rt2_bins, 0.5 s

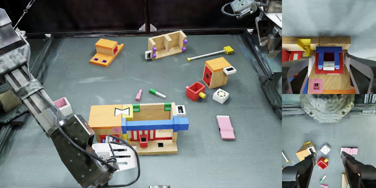R -4 -313 208, 0 0 -100, -100 1 0, 49. L -187 110 38, 71 2 -70, -2 100 0, 49. Camera -562 8 586, 72 3 -70, 1 -100 -3

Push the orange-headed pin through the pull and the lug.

0 128 128 128 128 128 128 47 111 161 157 128 134 127 48
